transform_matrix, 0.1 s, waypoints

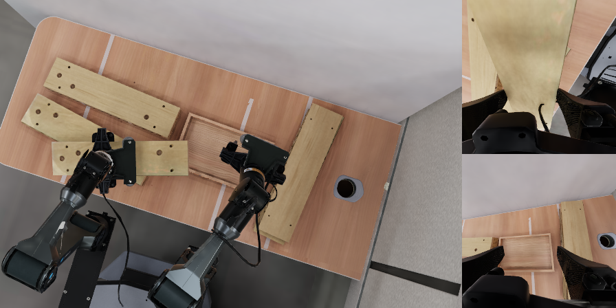R 318 -195 208, 52 10 -85, -7 -98 -16, 99. L 190 165 111, 15 15 -98, -92 -35 -20, 91. Camera 137 -197 1521, 12 4 -99, 33 -94 0
right matrix: 0.853 -0.073 0.516 0.318 -0.145 -0.984 0.100 -0.195 0.501 -0.160 -0.850 0.208; gripper: 0.099
left matrix: 0.371 -0.916 0.155 0.190 -0.925 -0.349 0.152 0.165 -0.085 -0.199 -0.976 0.111; gripper: 0.091

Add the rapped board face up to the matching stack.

right matrix: 0.897 -0.086 0.433 0.326 -0.127 -0.990 0.067 -0.225 0.422 -0.115 -0.899 0.176; gripper: 0.100
left matrix: 0.262 -0.957 0.121 0.200 -0.949 -0.233 0.211 0.198 -0.174 -0.170 -0.970 0.104; gripper: 0.051
